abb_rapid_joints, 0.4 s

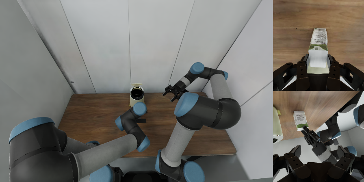R joints -205 -68 80 -38 -61 31, 461 -181 236, -51 77 -38, -86 -43 28, 80. L joints -237 -101 134 -137 -69 125, 406 40 114, 42 1 -91, -2 100 1, 40. Camera -63 73 926, 65 -3 -76, -3 -100 1
T_ROB_R: MoveAbsJ [-204.6,-68.0,80.4,-38.3,-60.9,31.2], vmax, fine, tool0;
T_ROB_R: g_MoveTo 80.3;
T_ROB_L: MoveAbsJ [-236.8,-101.2,134.0,-136.5,-68.7,124.8], vmax, fine, tool0;
T_ROB_L: g_MoveTo 39.5;

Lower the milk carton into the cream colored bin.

T_ROB_R: g_MoveTo 80.7;
T_ROB_L: MoveAbsJ [-237.6,-105.8,129.2,-129.9,-64.8,125.0], vmax, fine, tool0;
T_ROB_L: g_MoveTo 39.0;
